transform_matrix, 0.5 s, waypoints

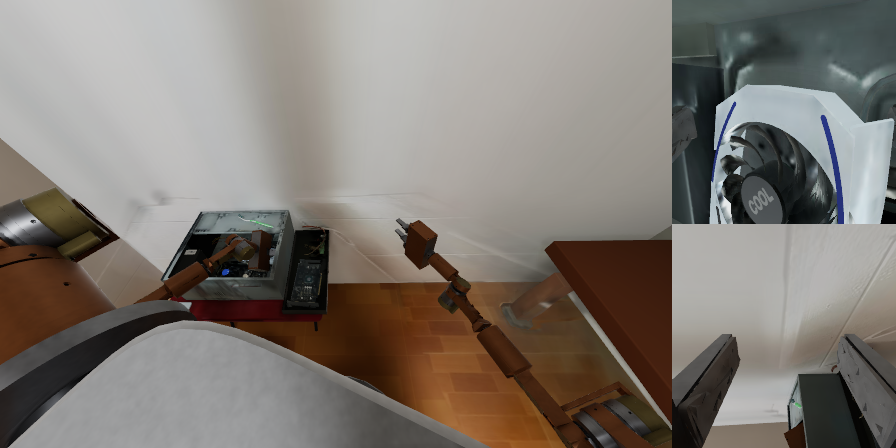R 705 40 277, 64 76 -10, -4 -10 -99, 44. L 523 536 67, 42 -4 -91, -85 -35 -38, 84. Base. Head 23 49. Camera 114 22 919, 60 28 -75, 38 -92 -4
right matrix: 0.766 -0.035 0.642 0.705 -0.642 -0.099 0.760 0.040 0.037 -0.994 -0.098 0.277; gripper: 0.044
left matrix: 0.305 -0.853 0.423 0.523 -0.934 -0.355 -0.040 0.536 0.185 -0.383 -0.905 0.067; gripper: 0.084
base: 0.000 0.000 0.000
head: 0.398 0.852

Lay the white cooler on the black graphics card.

right matrix: 0.767 -0.035 0.641 0.705 -0.641 -0.101 0.761 0.040 0.038 -0.994 -0.100 0.277
left matrix: 0.307 -0.852 0.425 0.531 -0.934 -0.355 -0.038 0.539 0.183 -0.385 -0.904 0.057
head: 0.398 0.851
